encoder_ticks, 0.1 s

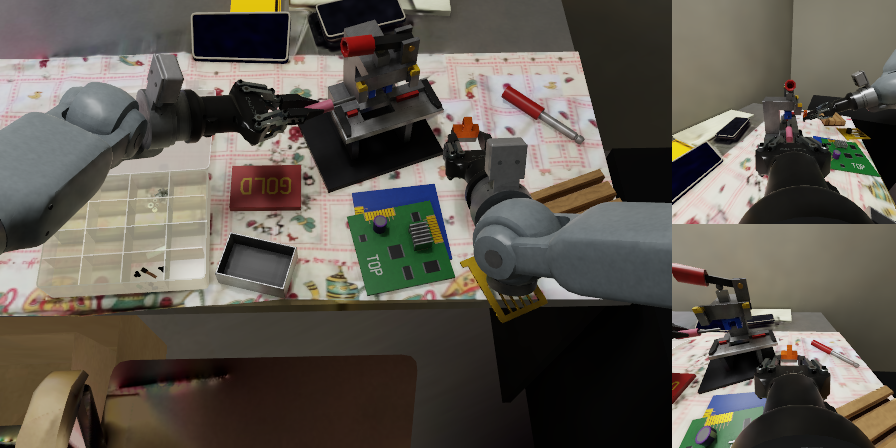R joints 33 50 -101 93 114 21 41, 681 -221 69, 86 -4 -50, -5 -100 0, 38. L joints 154 66 -85 -45 -98 -17 49, 699 1 129, 28 -90 -34, -95 -30 1, 16. Camera 111 13 876, 47 -3 -88, -7 -100 0
2420,2614,898,3110,3341,2283,2520,38,3799,2802,1082,1539,933,1851,2604,16

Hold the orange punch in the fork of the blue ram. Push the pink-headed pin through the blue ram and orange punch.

2440,2611,899,3136,3322,2259,2483,0,3785,2776,1097,1515,928,1838,2612,0
